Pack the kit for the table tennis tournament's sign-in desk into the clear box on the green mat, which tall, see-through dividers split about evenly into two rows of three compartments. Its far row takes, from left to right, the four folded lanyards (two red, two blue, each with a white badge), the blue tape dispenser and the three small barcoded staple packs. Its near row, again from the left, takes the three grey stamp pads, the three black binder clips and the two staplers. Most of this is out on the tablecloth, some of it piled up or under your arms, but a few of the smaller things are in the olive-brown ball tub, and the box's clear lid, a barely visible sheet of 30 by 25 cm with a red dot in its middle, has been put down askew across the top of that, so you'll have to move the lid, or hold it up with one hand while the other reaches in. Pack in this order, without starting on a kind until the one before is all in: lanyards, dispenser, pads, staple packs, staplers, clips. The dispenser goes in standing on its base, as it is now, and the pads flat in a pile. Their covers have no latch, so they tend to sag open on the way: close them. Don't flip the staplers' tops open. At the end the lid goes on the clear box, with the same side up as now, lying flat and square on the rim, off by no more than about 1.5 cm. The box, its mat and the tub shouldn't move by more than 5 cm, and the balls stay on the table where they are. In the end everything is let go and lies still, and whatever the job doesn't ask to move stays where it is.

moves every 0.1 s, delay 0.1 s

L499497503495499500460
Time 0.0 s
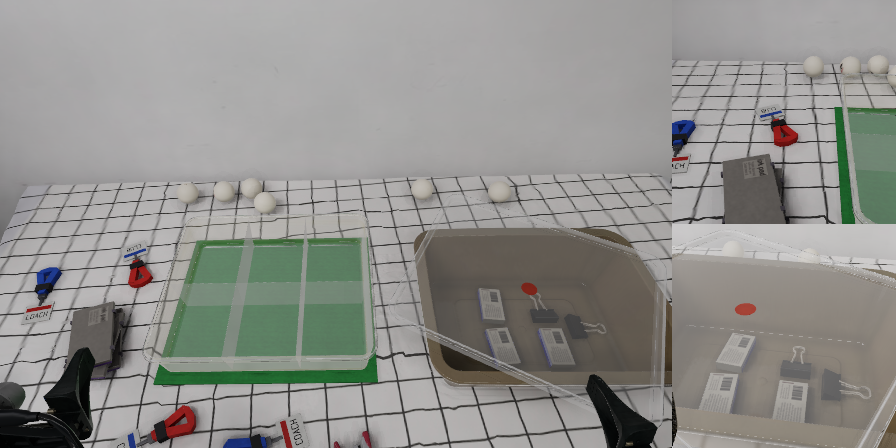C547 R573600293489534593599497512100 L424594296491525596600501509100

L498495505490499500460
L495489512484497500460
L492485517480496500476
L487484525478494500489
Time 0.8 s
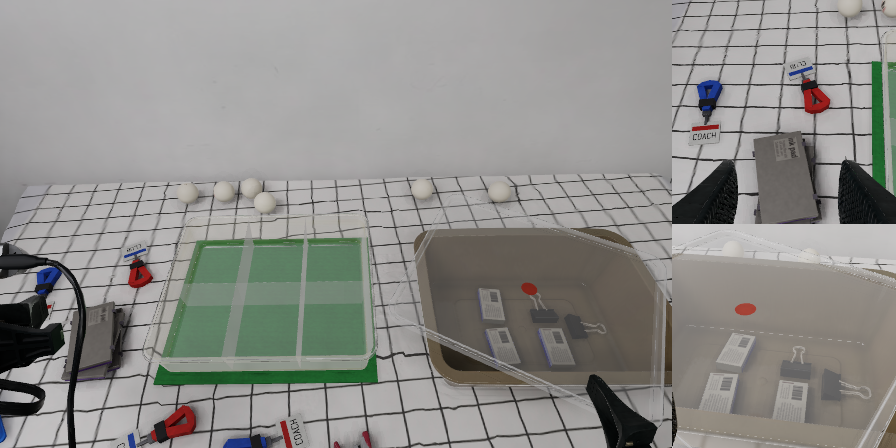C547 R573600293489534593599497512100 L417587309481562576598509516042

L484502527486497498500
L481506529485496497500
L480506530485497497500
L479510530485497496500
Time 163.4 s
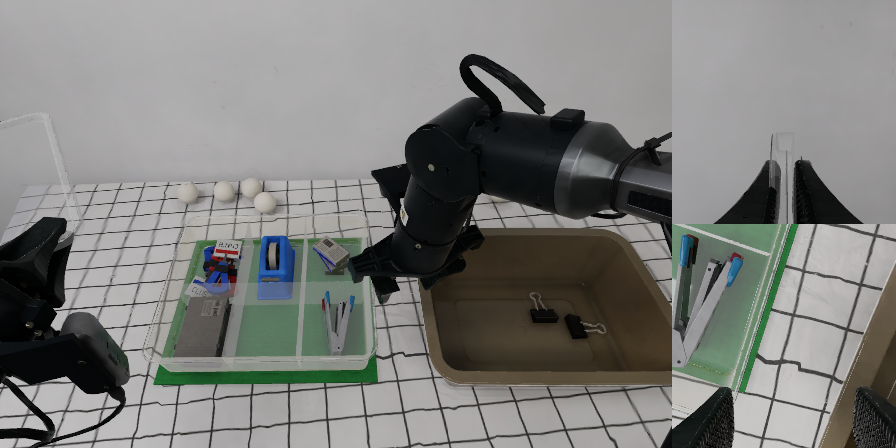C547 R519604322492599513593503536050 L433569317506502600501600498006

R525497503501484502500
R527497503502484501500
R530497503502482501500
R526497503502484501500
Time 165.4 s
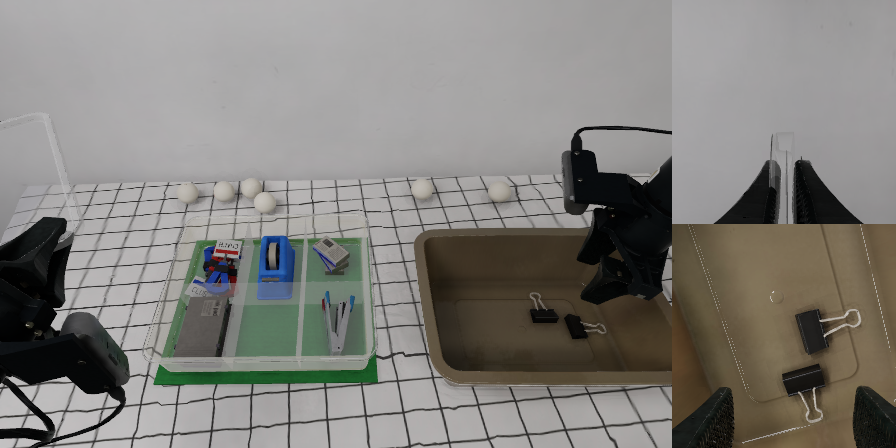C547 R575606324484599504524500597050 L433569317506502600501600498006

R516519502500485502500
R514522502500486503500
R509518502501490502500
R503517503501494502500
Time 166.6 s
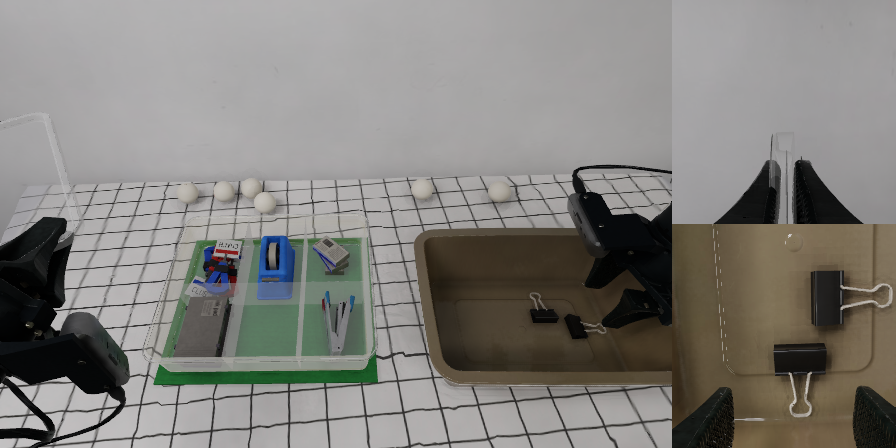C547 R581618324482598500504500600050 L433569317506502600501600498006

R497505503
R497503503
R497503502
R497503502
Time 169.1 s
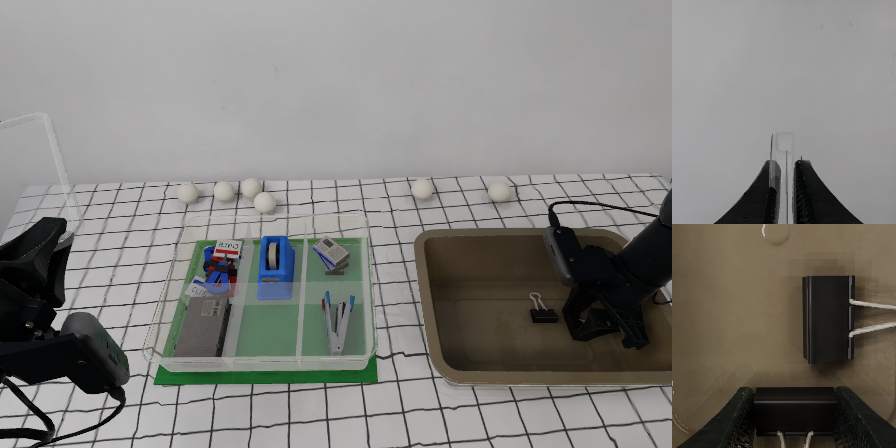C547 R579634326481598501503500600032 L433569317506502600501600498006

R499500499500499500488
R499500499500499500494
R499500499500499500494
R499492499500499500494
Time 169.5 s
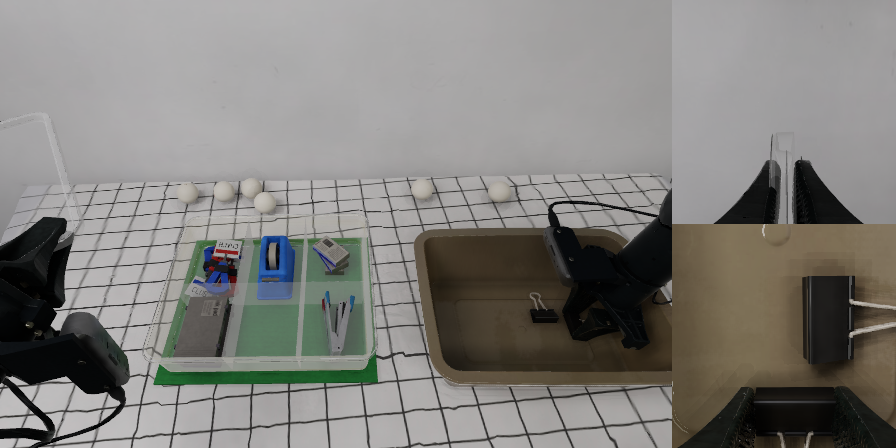C547 R579634326481598501503500600032 L433569317506502600501600498006

R499485499500500500504
R499469498
R500455499
R493445500500504499500
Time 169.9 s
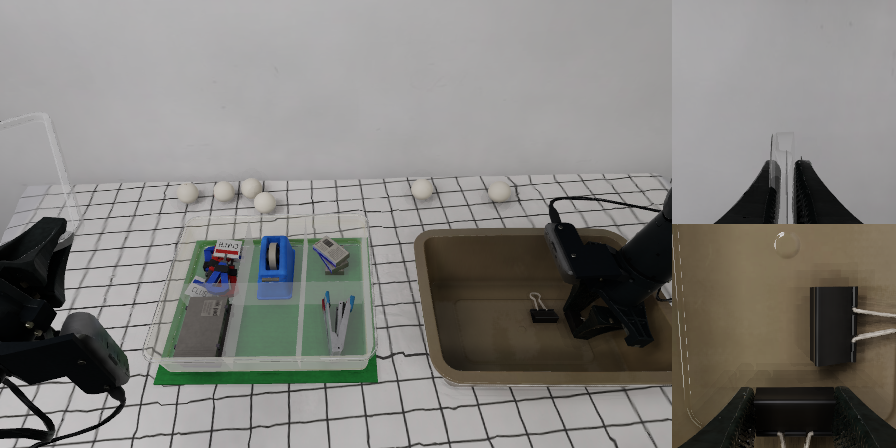C547 R578628325480598500502500600032 L433569317506502600501600498006

R486442500500506499500
R488460500500505499500
R494477500500504500500
R500490500
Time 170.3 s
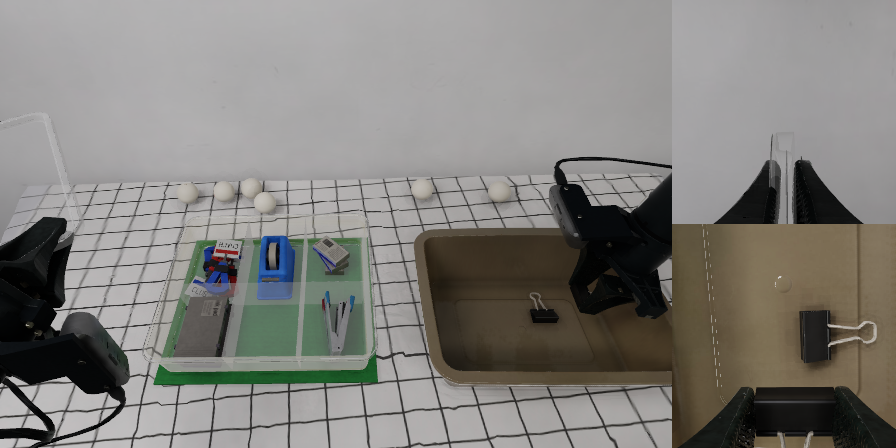C547 R574615325481598501505500600032 L433569317506502600501600498006

R503494501
R503494502
R503494502
R503494502
R502496502
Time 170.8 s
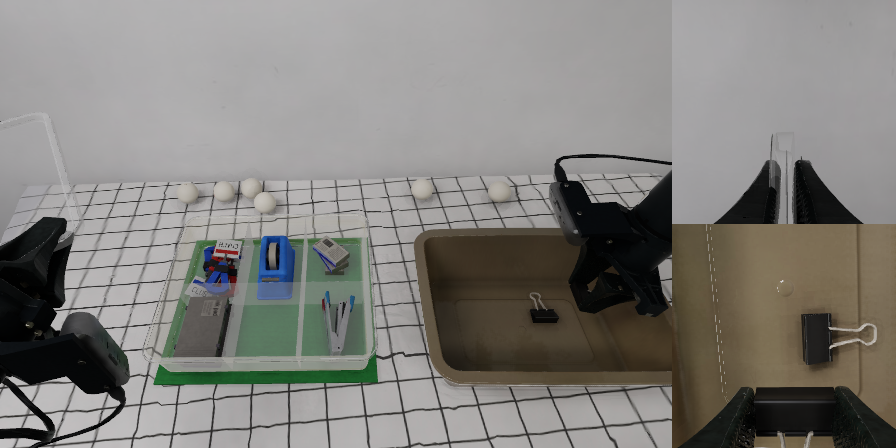C547 R574614325481598501506500600032 L433569317506502600501600498006

R502498501
hold
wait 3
R490492500500501500500
R481483500500502500500
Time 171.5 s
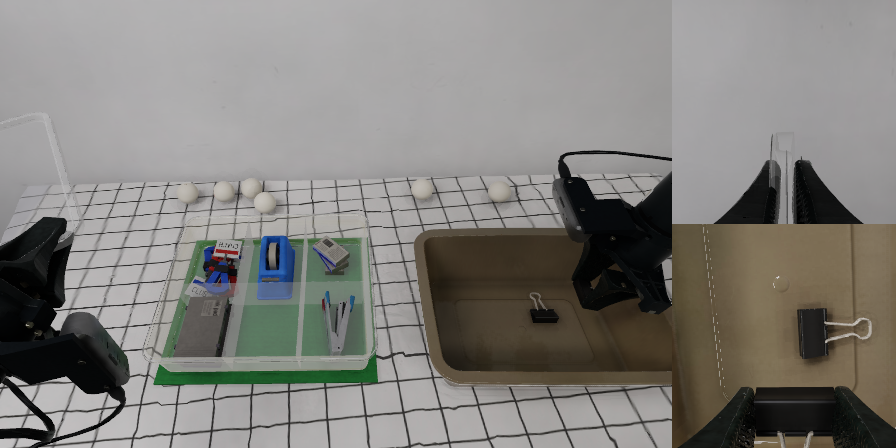C547 R575613326481598501508500600032 L433569317506502600501600498006

R469482500500504500500
R460486499500505500500
R461492499500505500500
R459495499500505501500
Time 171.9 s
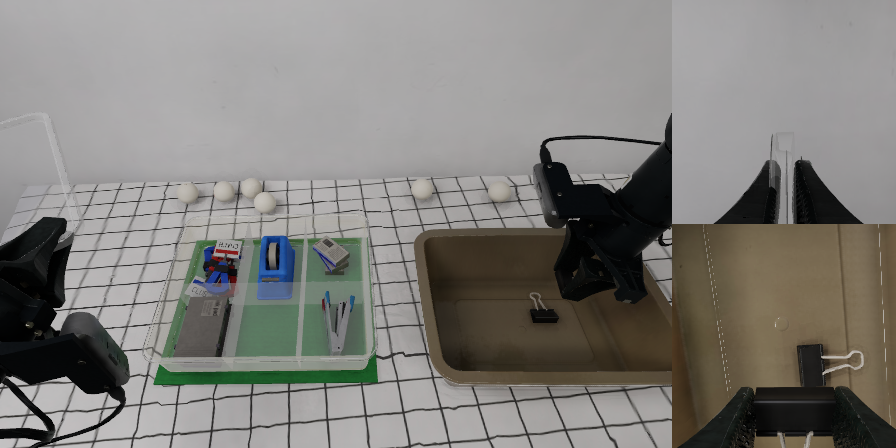C547 R563608325481598502512500599032 L433569317506502600501600498006

R458497501500505501500
R459497502501505500500
R457498502501505500500
R456500503501505500500
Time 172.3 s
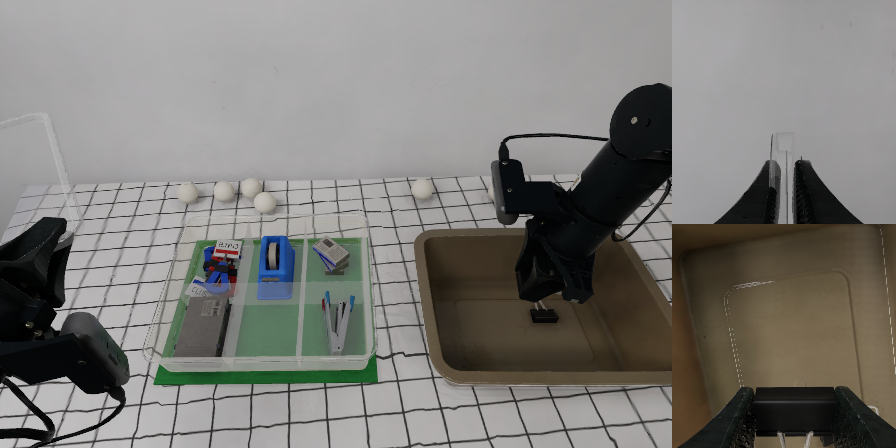C547 R550606325481598502517501599032 L433569317506502600501600498006

R458502503501505501500
R457504503500506501500
R456504503500506501500
R457504503500505500500
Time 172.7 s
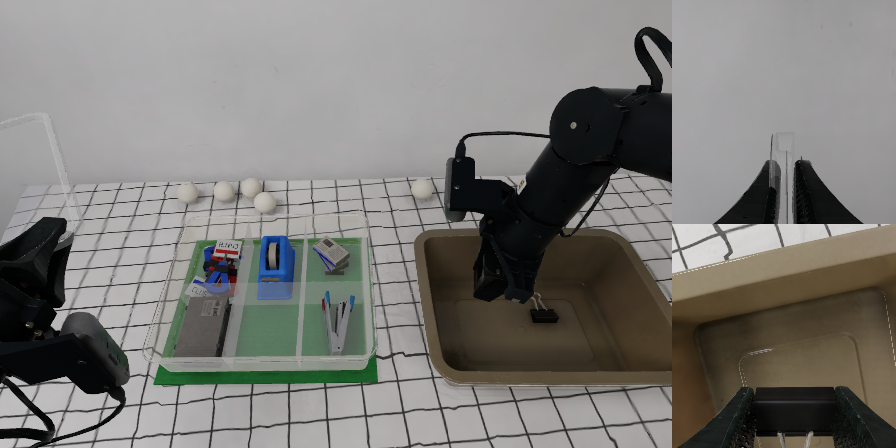C547 R537606325481598503523501597032 L433569317506502600501600498006

R457504503501505500500
R456504503501505500500
R457504503501505501500
R456503503500505501500
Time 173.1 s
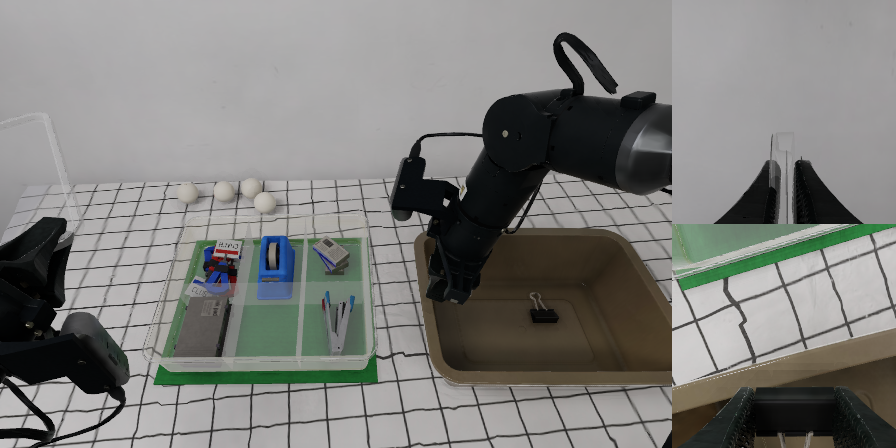C547 R523606325482598504528501596032 L433569317506502600501600498006

R455503503500506501500
R456503502500505500500
R457504500500505500500
R457504499499505500500
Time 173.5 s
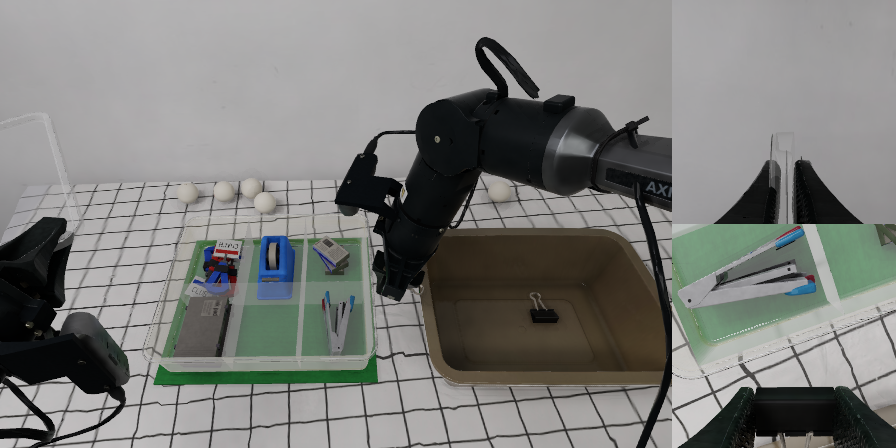C547 R509605326481598507533500594032 L433569317506502600501600498006

R459504499499505500500
R457505499500505500500
R456505498501505501500
R458505498501505501500
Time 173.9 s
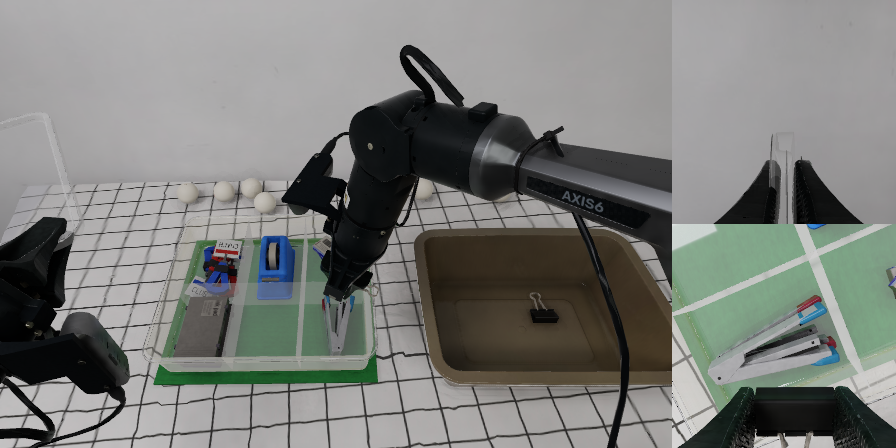C547 R495606327481598508539500592032 L433569317506502600501600498006

R457507498501505502500
R456509499501505503500
R458510499501504503500
R460517499501504502500
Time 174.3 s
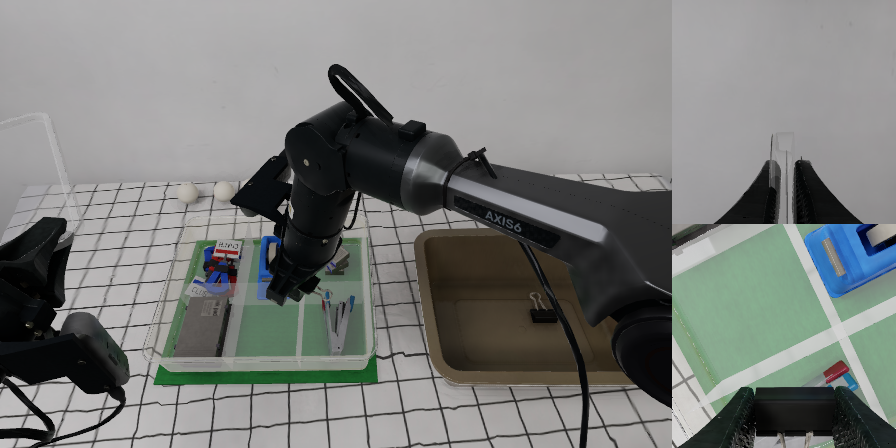C547 R481607327479597511544500590032 L433569317506502600501600498006

R462523499500505501500
R466525499500505500500
R477534498498503498500
R487541498497502497500
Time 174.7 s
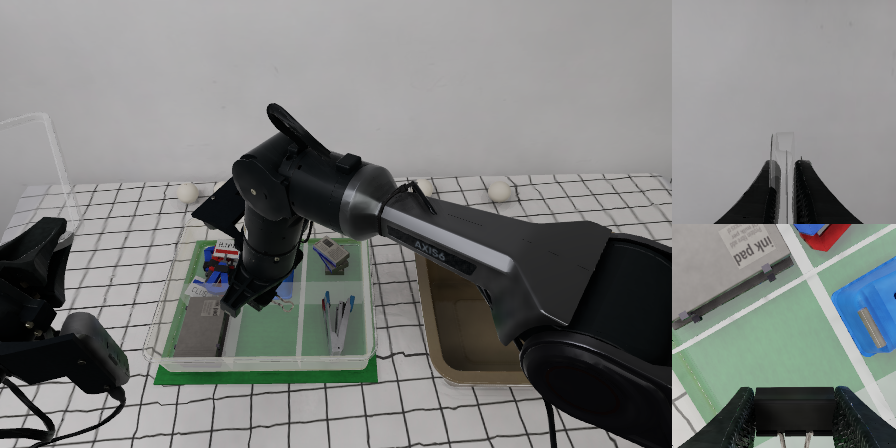C547 R471614327479597512549500587032 L433569317506502600501600498006

R493540499497501496500
R494540500
R494539501
R494532502
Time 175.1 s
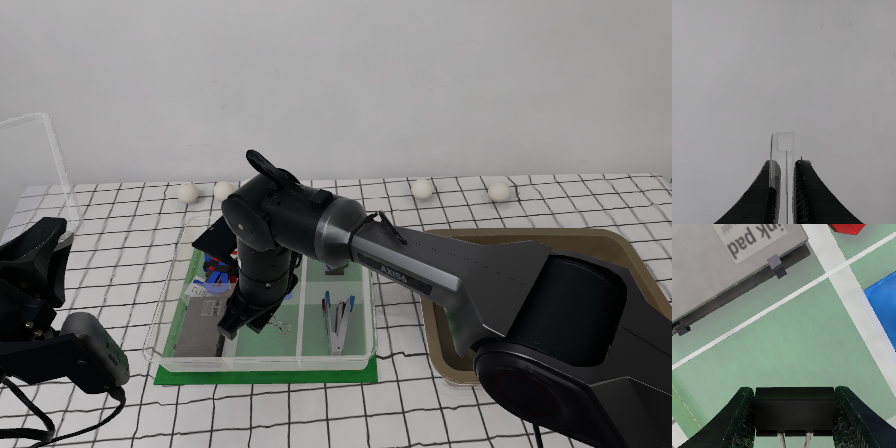C547 R470626326483598509550501587032 L433569317506502600501600498006

R496528501501499500500
R497519500500499500514
R497512500500499500508
R497499499
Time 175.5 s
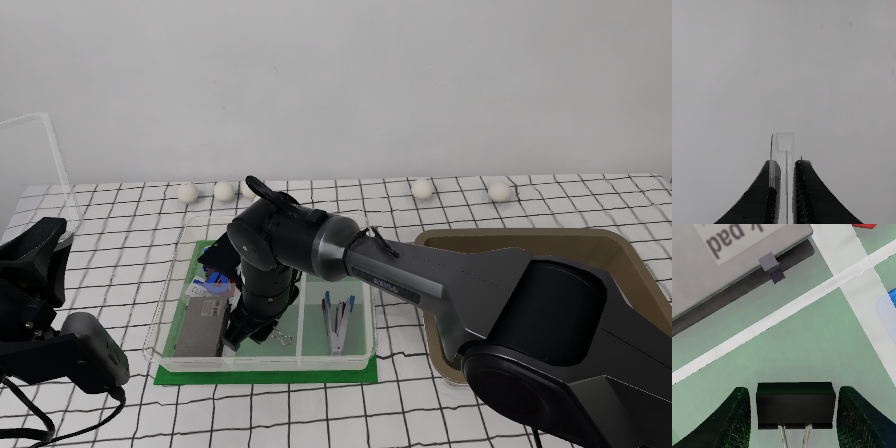C547 R470632326483598509550501587042 L433569317506502600501600498006

R497489499
R497475498502500502500
R498463498503500504500
R498453498505499506500
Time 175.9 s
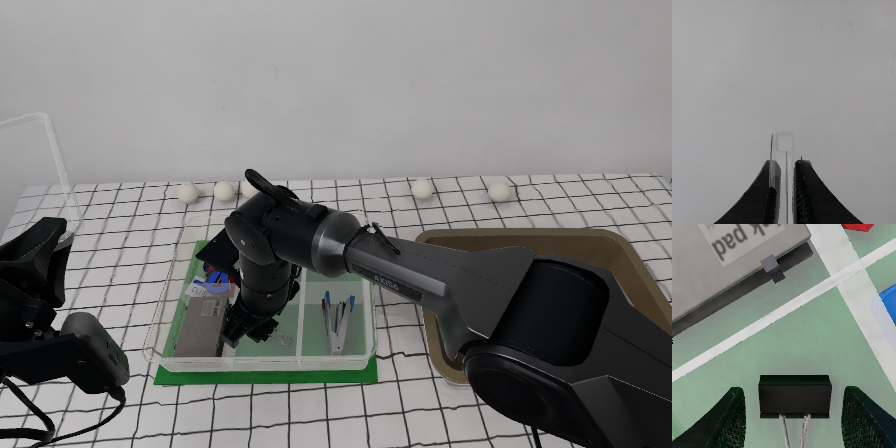C547 R470626326482598510550501587040 L433569317506502600501600498006

R499450499506499507500
R499468498504499505500
R500486498
R500500497
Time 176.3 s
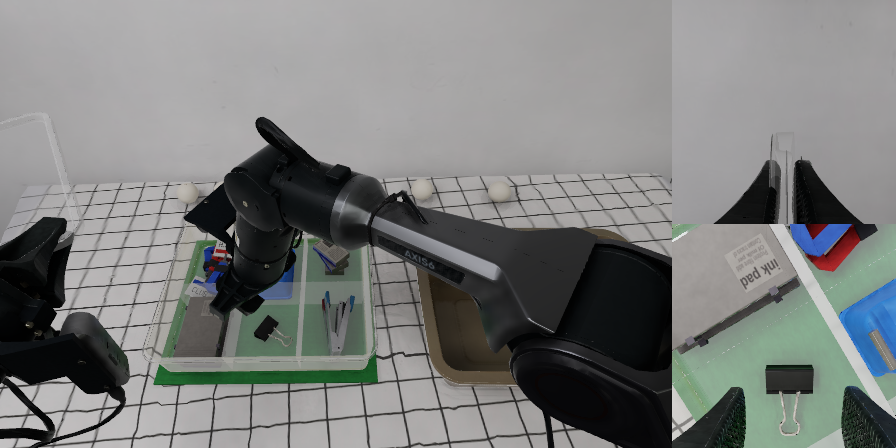C547 R469612327475596515550499587040 L433569317506502600501600498006

R499504497
R499503498
R498502498
R499502499
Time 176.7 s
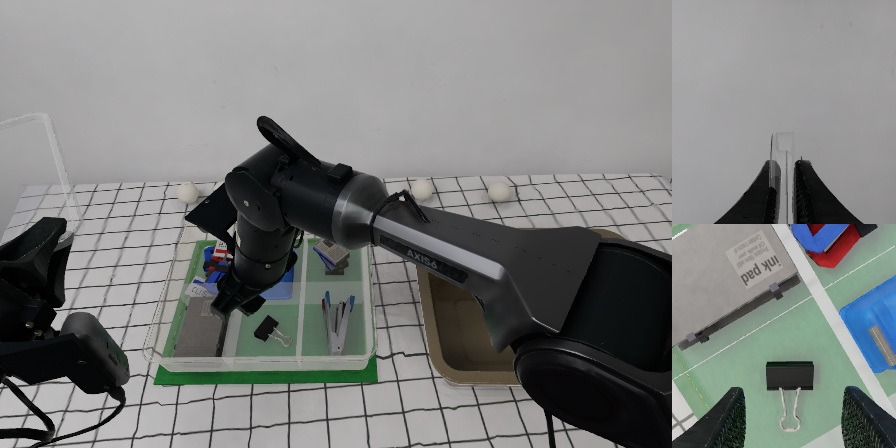C547 R470613327476596514550500587040 L433569317506502600501600498006

R498501499
R498500500
R498499500
hold
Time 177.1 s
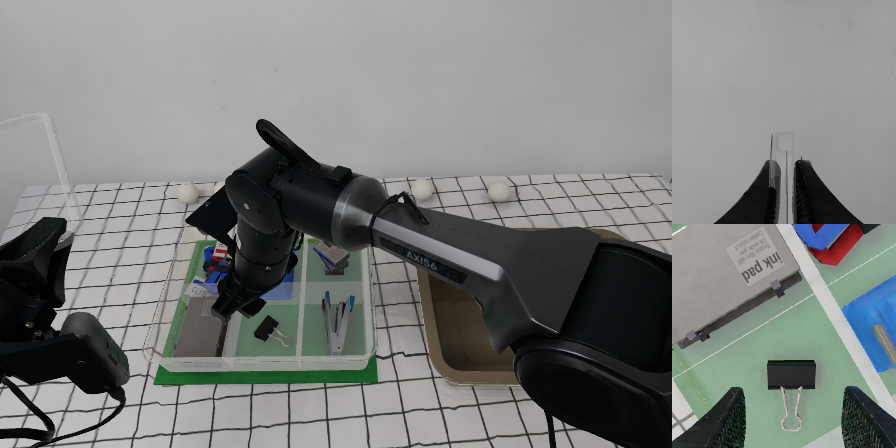C547 R470614326476596514550500587040 L433569317506502600501600498006

hold
hold
hold
R505490500499502499510
R511481500499505499510
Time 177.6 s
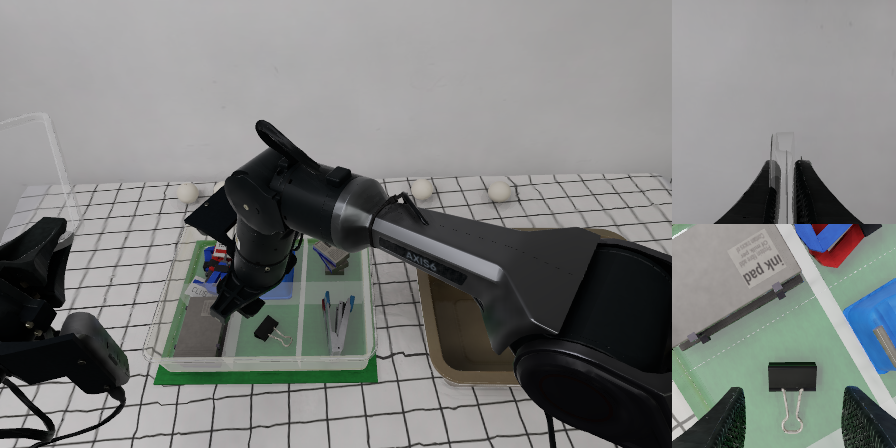C547 R470614326476596514550500587044 L433569317506502600501600498006

R525481501498509499506
R536483502498512499500
R538490503497512499500
R541497505497513499500
